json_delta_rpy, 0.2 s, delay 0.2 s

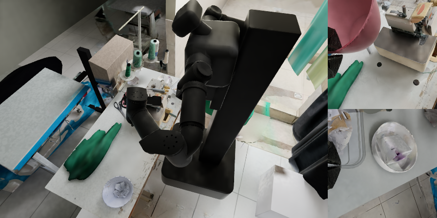R 104 -359 69, 60 -11 -79, -41 -89 -19, 2. L 315 210 351, 32 -34 -89, -25 87 -42, 4. Camera -22 780 1197, 16 -58 -80, -96 -26 0

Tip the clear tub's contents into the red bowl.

{"right": {"position": {"x": 2.9, "y": -0.7, "z": 2.6}, "rotation": {"roll": -0.1, "pitch": -0.2, "yaw": 0.0}, "grip": 0.00}, "left": {"grip": 0.00}}
